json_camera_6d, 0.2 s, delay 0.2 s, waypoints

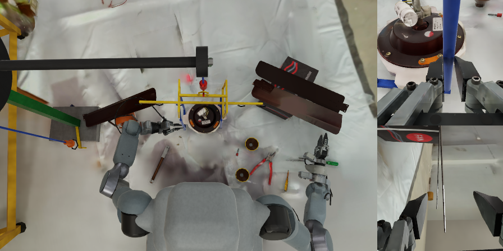R 702 54 1340, 22 -96 17, -10 -19 -98, 56. L -38 7 1502, 92 -4 40, 13 97 -20, 13. Camera 1591, -6 -19 -98
{"right": {"position": [0.702, 0.054, 1.340], "rotation": [-0.970, -0.201, 0.137, -0.097, -0.194, -0.976], "gripper": 0.056}, "left": {"position": [-0.038, 0.007, 1.502], "rotation": [0.378, -0.237, -0.895, 0.128, 0.971, -0.203], "gripper": 0.013}}

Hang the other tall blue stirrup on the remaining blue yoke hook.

{"right": {"position": [0.701, 0.054, 1.340], "rotation": [-0.972, -0.196, 0.131, -0.090, -0.204, -0.975], "gripper": 0.057}, "left": {"position": [-0.028, 0.008, 1.503], "rotation": [0.351, -0.242, -0.905, 0.129, 0.969, -0.209], "gripper": 0.000}}
